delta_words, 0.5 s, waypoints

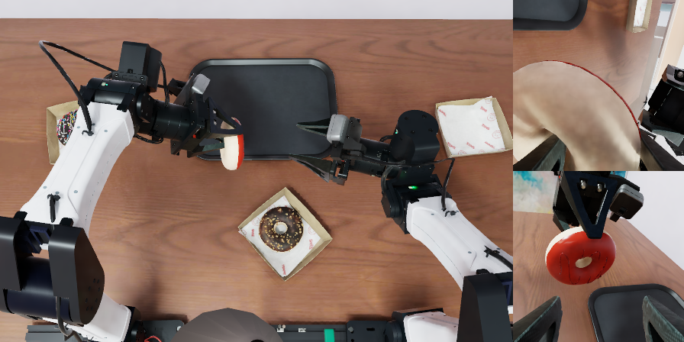R 79 667 313, -95 11 29, 27 -17 95, 53. L -43 678 331, 84 54 5, 53 -84 11, 42. Camera 890, 1 93 36, 100 -1 0

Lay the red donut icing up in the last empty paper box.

R left 8 down 8 near 3 tipnear 8 ccw 1 tipleft 7 open 1 L right 37 up 30 away 6 tipaway 3 cw 4 tipright 9 close 5
